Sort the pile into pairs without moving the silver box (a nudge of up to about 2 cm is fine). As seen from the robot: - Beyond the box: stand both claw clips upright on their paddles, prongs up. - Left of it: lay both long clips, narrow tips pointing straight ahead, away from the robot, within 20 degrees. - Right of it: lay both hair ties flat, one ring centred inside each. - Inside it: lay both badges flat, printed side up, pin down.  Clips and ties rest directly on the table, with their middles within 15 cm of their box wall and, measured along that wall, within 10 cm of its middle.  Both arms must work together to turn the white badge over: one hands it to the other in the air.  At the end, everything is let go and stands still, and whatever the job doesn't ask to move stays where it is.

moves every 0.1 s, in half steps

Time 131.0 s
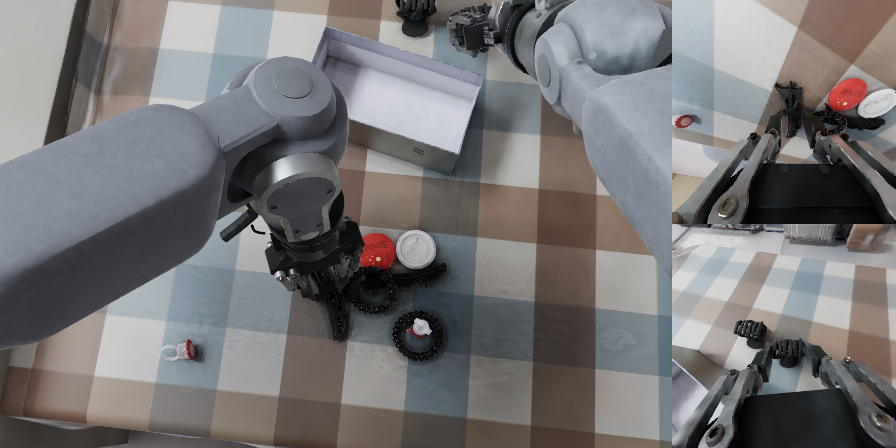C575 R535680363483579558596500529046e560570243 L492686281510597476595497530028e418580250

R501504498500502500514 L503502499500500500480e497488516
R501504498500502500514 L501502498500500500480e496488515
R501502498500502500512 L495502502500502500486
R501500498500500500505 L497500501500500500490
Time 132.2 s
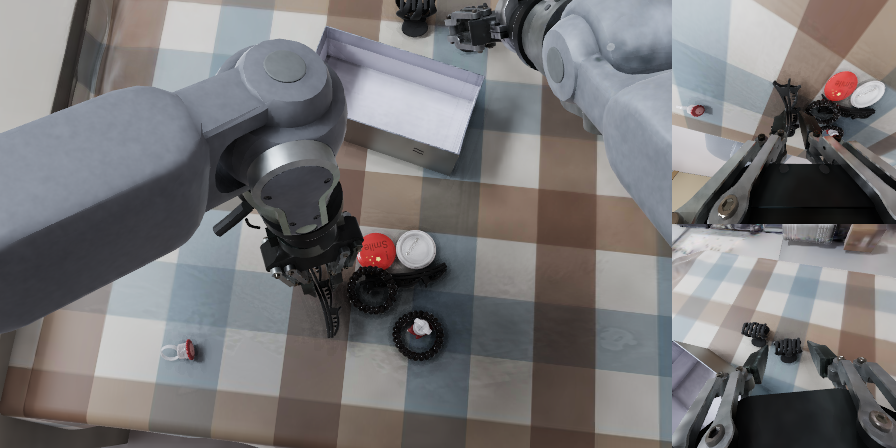C575 R535673361484580558596499528059e568569238 L492678281510596476595497530018e414578252

R494466493 L507466503e487480520
R496486500 L500488504
R498500499
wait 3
L495498511503518497490
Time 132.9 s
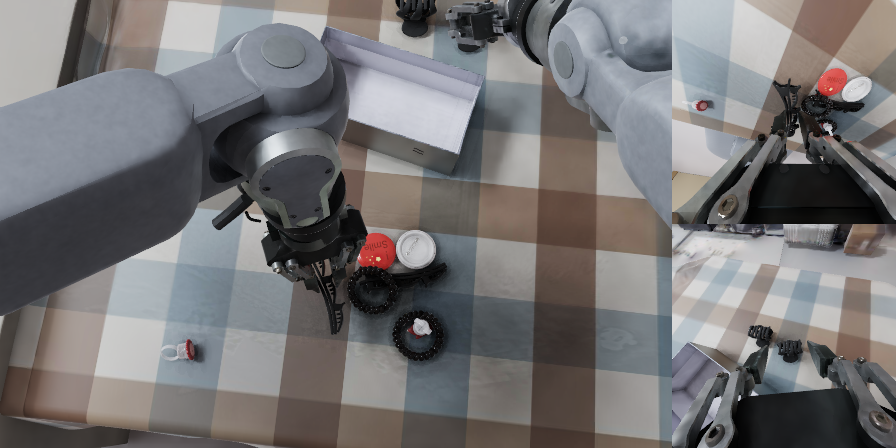C575 R535670360483579558596499528059e571569237 L492675281511597476595497530018e412575255

L492498523508536492490
L487494540511556490490
L481494549514568488490e489448550
L482494553516572487490e494396591
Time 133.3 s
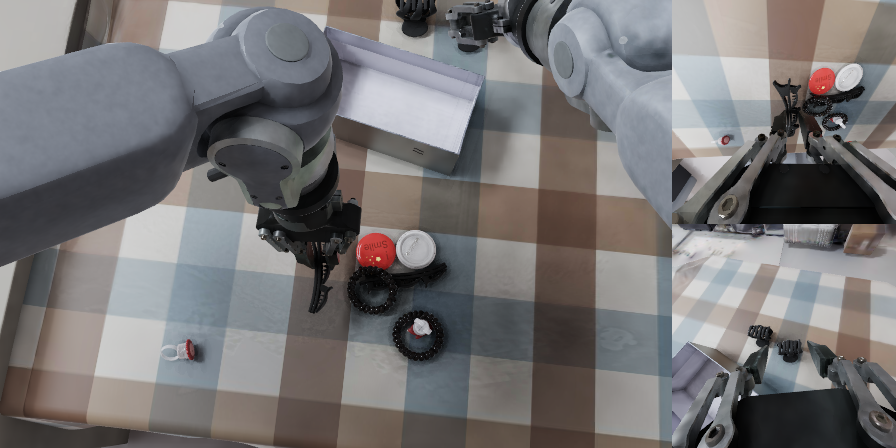C575 R535670360483580558596499528059e571569237 L491675287511597479598486486018e412566263

L474494554517574490490
L464494559519576497490
L459496561520576500490
L460496559520576500490
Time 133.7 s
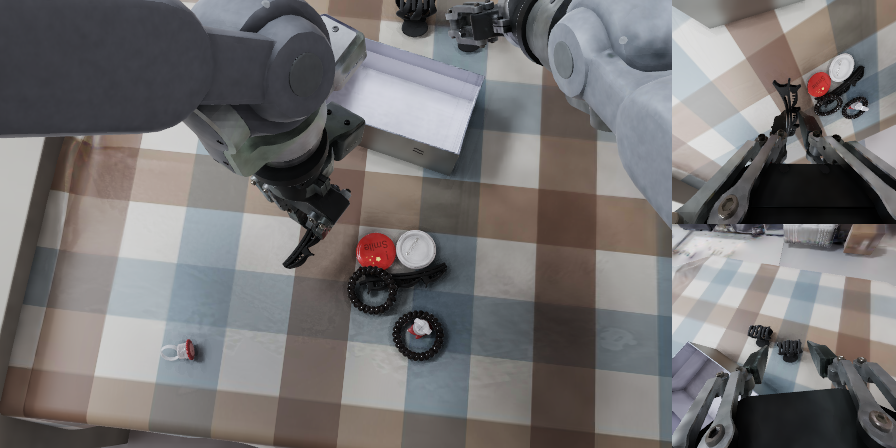C575 R535670360483580558596499528059e571569237 L487674297509599486575484436018e420539281

Re505490509 L462498558518574499490
Re505490509 L475498548514572497490
R504498502 L481498549514572497490e542456514
R504498502 L479498550515574500490e542460509
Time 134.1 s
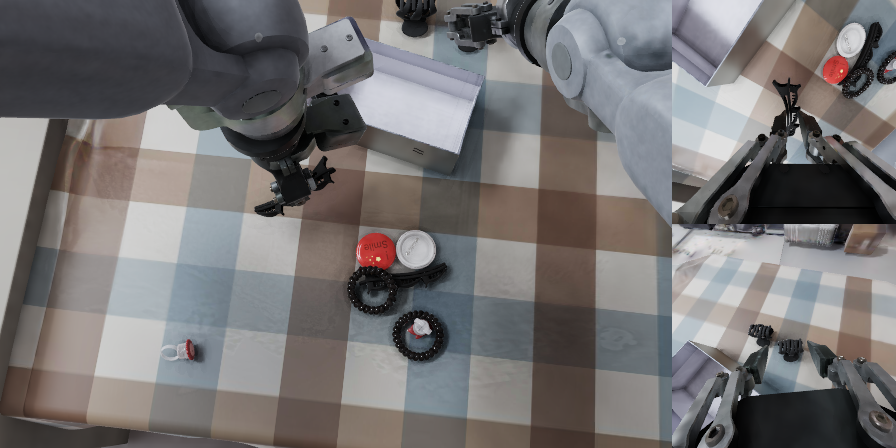C575 R535670360483580558596499529059e571568238 L482674307506600494530492405018e427530284

L475498553516576503490
L479500550514572504490
L481500550515572504490
R490492474496510498500 L480500552515574504490e498502499
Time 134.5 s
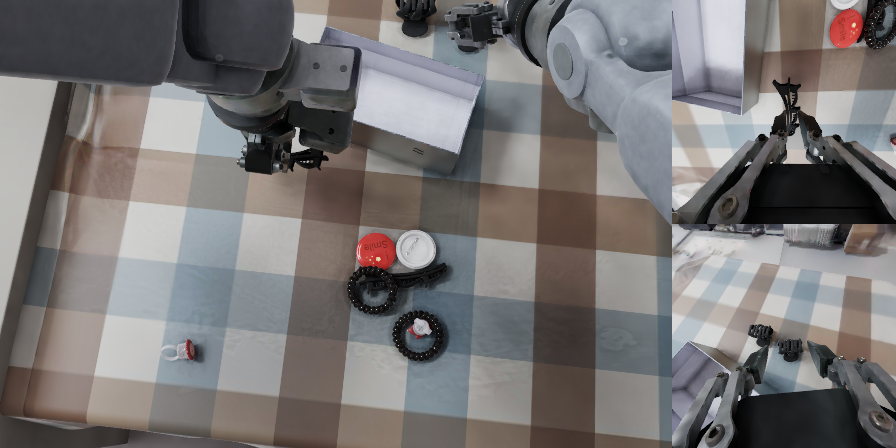C575 R535670360485580558596499526059e572569236 L478674317503600502475503403018e434526285

R479486447493520497500 L478500551515574506490e485510500
R451482407488528502500 L486500548513570506490
R439482383486536503500e512536438 L487502545512570507490
R432488370485538504500e496540439 L482500547513570510490e501506498
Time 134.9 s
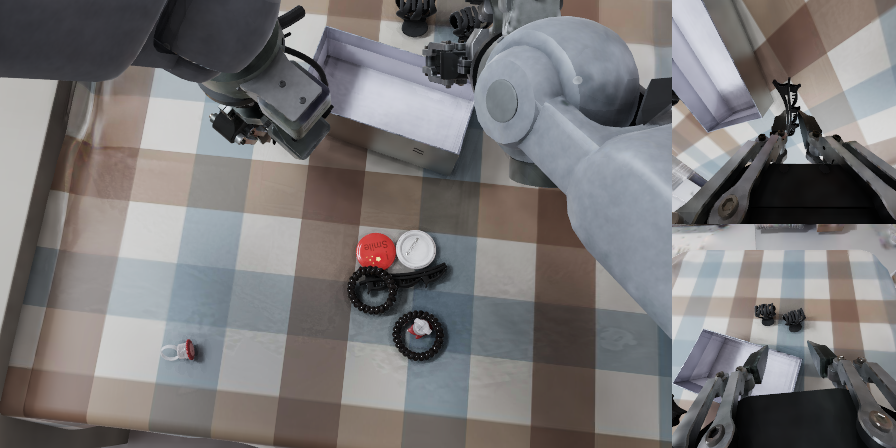C575 R530667341500585553600498502059e573574226 L475675327502599511428509431018e435526284

R432494370484536502500 L478500551515570511490e487512499
R432504370484538506500 L485506546513568510490
R429510372485540509500 L487510545512570512490
R435522372483540508500 L483512549513572516490e505522493
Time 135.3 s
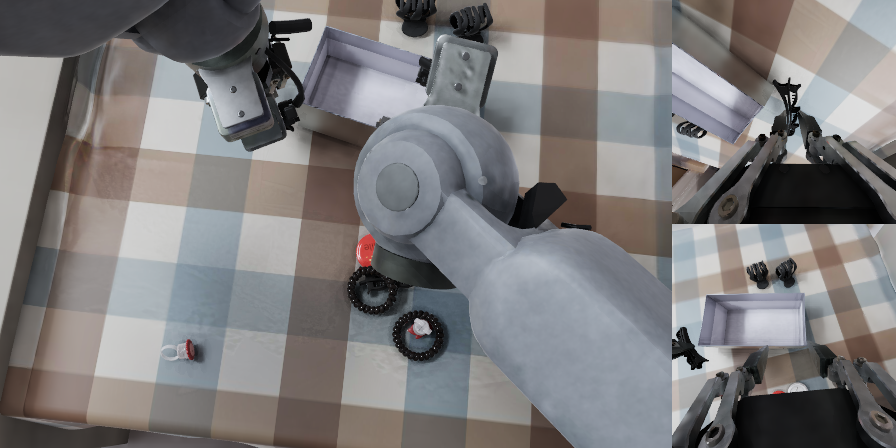C575 R520668316513590541596498473059e566584215 L472676337501598519403506478018e436528284

R435530372483538508500e448540449 L479512554514572517490e494530493
R439534374485538509500e450534448 L487512540510554511490
R442534373485540509500 L491508531509544510490
R448530393487532510500 L496504520504524506490
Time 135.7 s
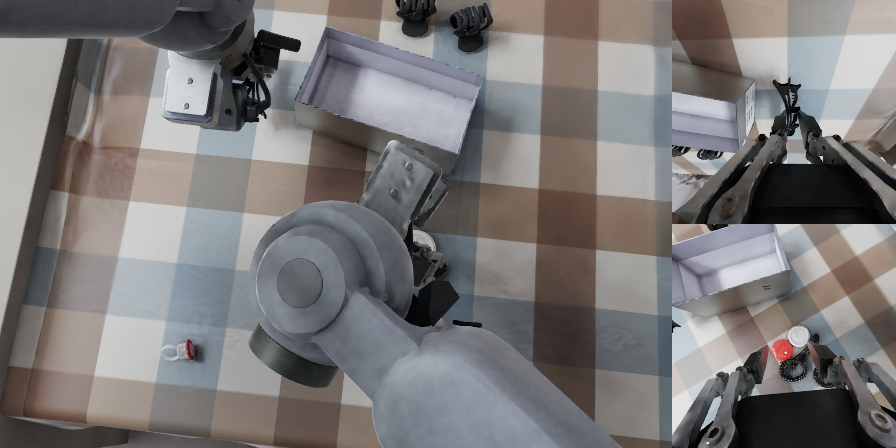C575 R509674291518594528585499448059e557591205 L470678344502597526401497516018e436532283

R459524417490524509500 L499500508e477516499
R481512457494512504500 L500498504e474512500
R491504485 L504500500
L504500500
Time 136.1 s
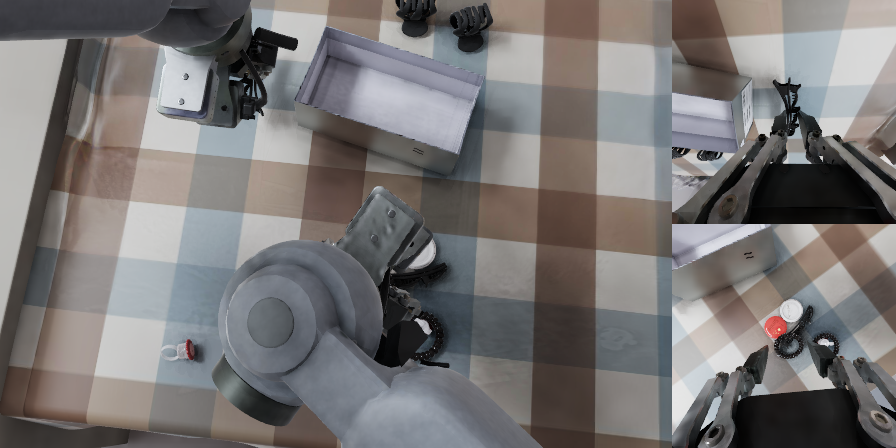C575 R506676283518596523581499441059e553593201 L469678345502597526402497517018e433534283

hold
hold
hold
hold
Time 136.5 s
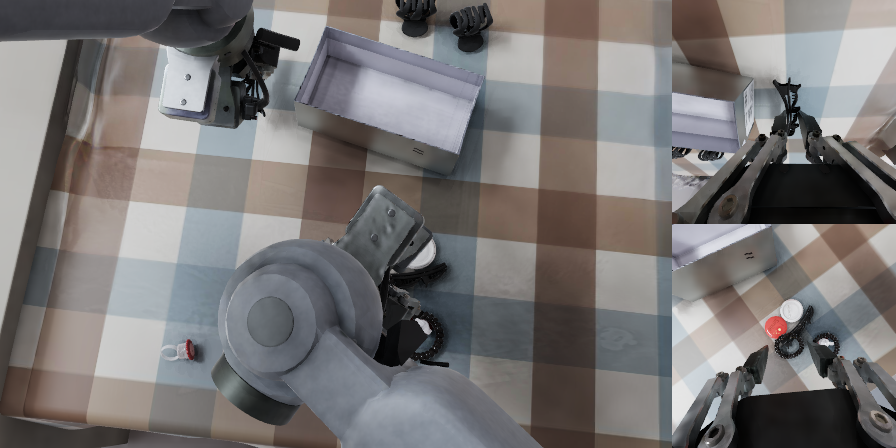C575 R506676284518596523581499441059e553593201 L470678345502597526402497517018e433534283

hold
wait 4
R502518496 L503516499
R504536495 L504532500
R507548494 L505536498
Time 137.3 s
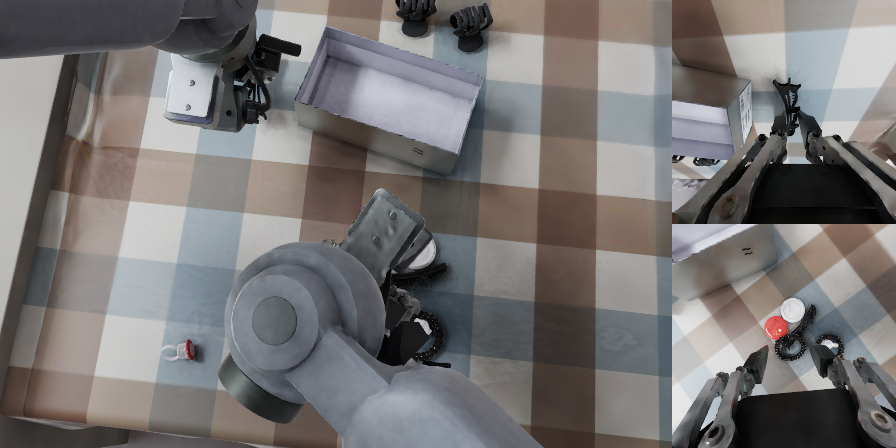C575 R506680284517596524581500441059e553593201 L470682344502597525402497517018e434538281

R503550493 L502530501e489544484
R501536494 L498518504e481536488
R502524494e507496514 L503512499
R501514498e513494516 L505506498
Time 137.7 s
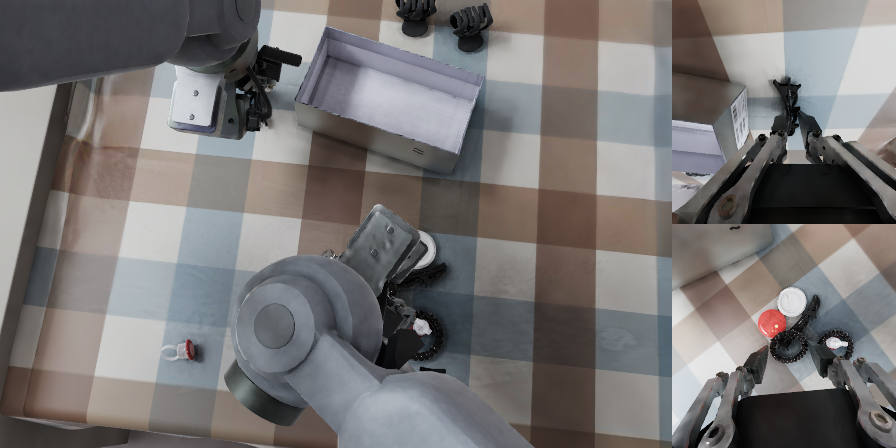C575 R506686283517596523581500441059e552593202 L470686345501597526402497517018e432544279

R504508502
R502504501501500498483 L504500500500500500514
R501502498500500500483 L504500500500500500509e490506498
R501502498500500500487 L504500500501500498506e488506497
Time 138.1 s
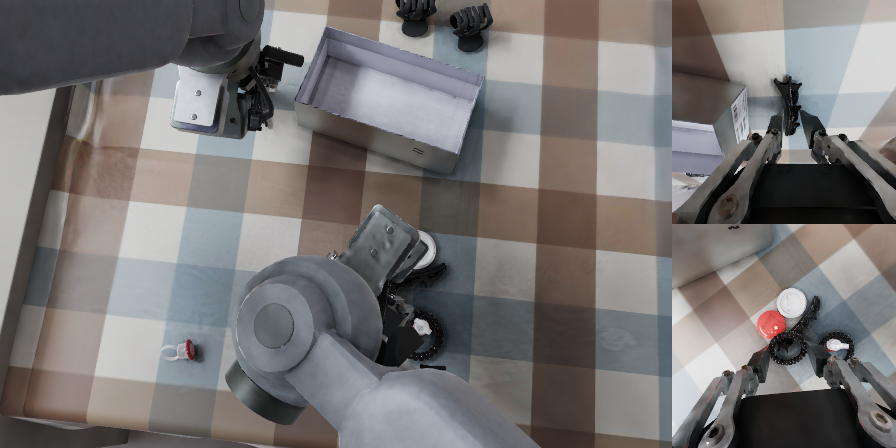C575 R506686283518596523581499441053e553592203 L470686345501597526402497517026e432545279

R501502498500500500491
R501502498500500500491
R500502500500500500491
R500480500 L500474500
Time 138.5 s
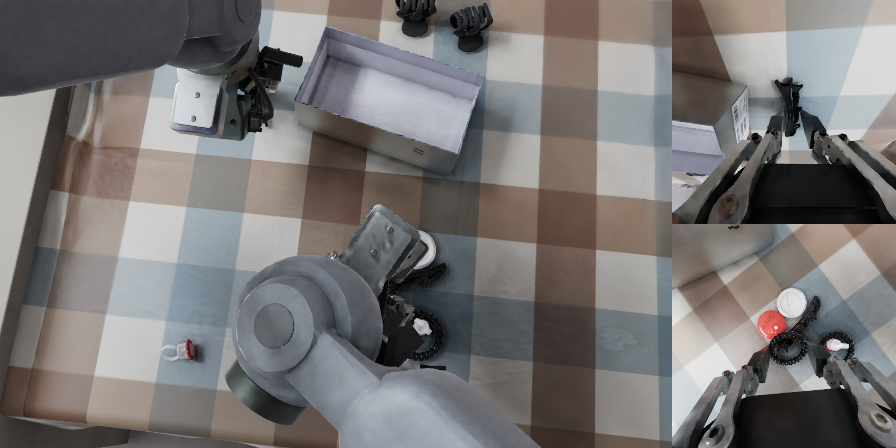C575 R506686283518596523581499441053e553592203 L470685344502597526401497517026e431544279

R500458500 L500450500
R499444502 L502438505
R498444504e522492509 L506444501e456466512
R500466504e518494510 L505468498e466488503
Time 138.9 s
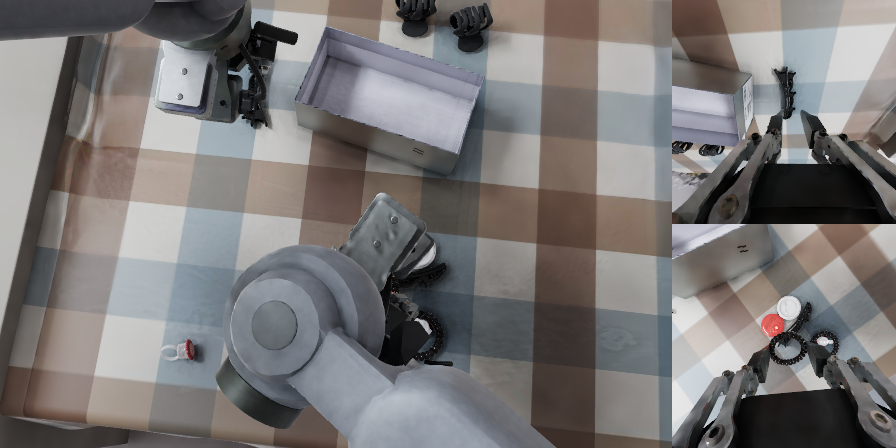C575 R506677283518596523581499441053e556591203 L469675345501596527401497517026e425536282

R499486506 L509490495
L505498498
hold
hold
hold
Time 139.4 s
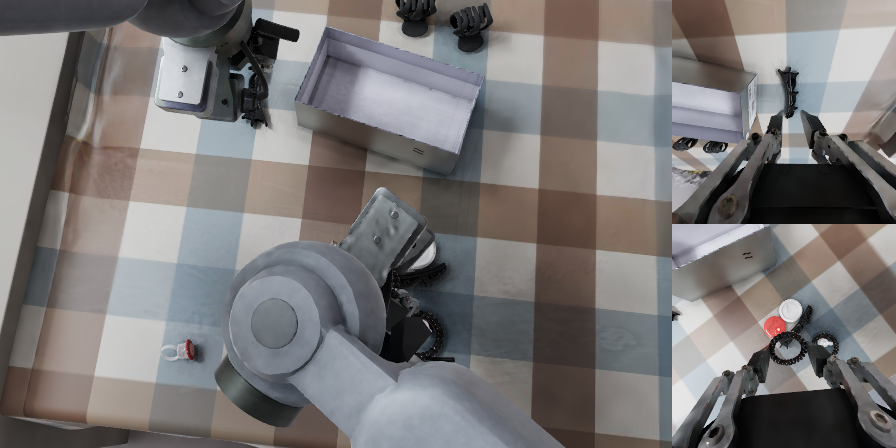C575 R506676283518596523581499441053e557591204 L470674345502597526401498517026e423536282

hold
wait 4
R522492520500490500490
R541486542500480500490
R574474575503468499490
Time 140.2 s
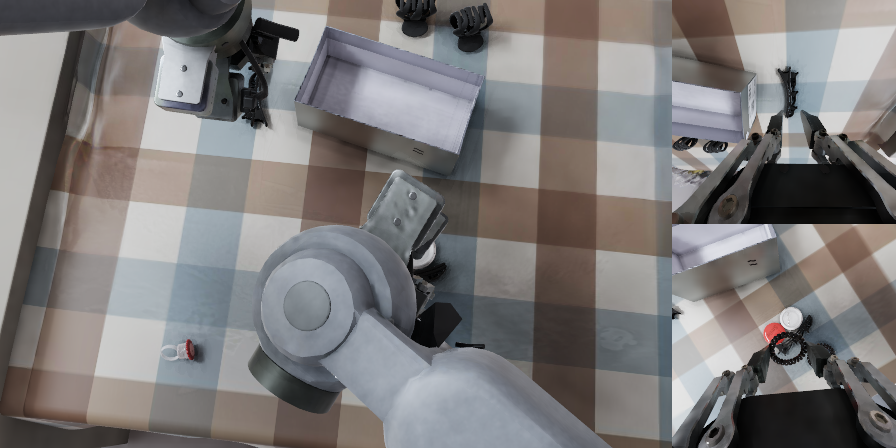C575 R510675287514596524587499451053e562588206 L470674345502596526401498517026e423536282

R591466593503460499490
R608460608503458499490
R609458610503458499490
R611476606503458497490
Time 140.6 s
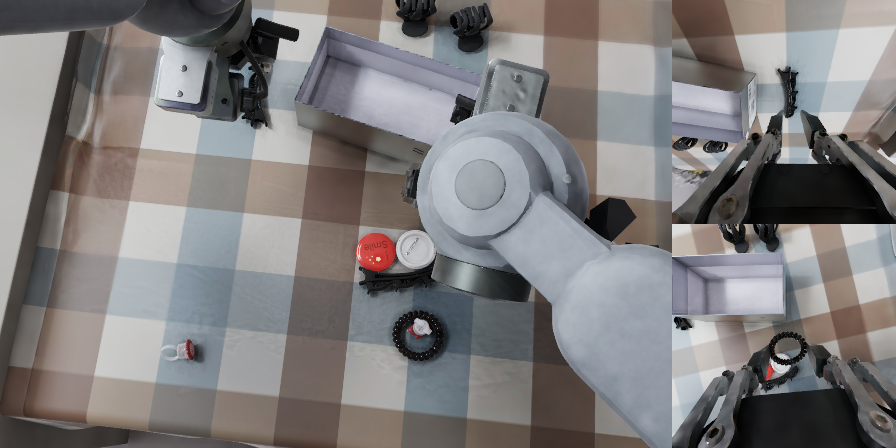C575 R528668307505596528598501481053e577578215 L470674345502596526401498517026e423536282

R607494600503460497490e570416565
R604530588500462496490e550420571
R608554588501462494490
R585570565500472496490
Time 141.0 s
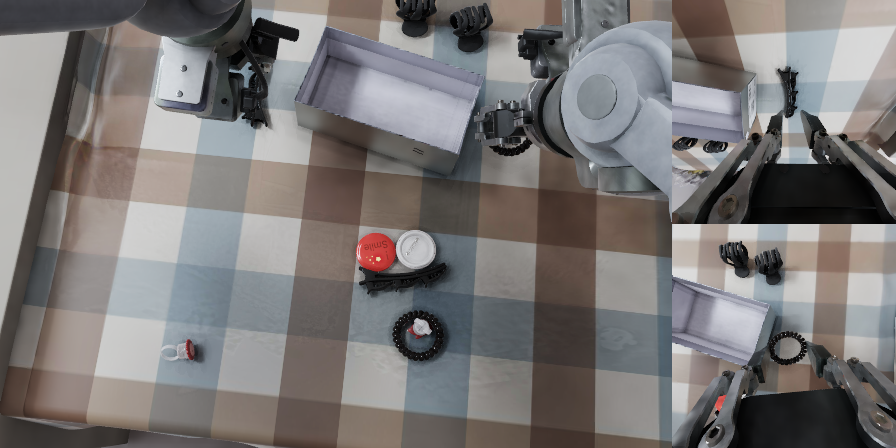C575 R545675326496595531600501509053e585565227 L470674345502596526401498517026e423536282

R571574543498482495490
R534558521497490497490e477480549
R517542507e484484537
R507522503
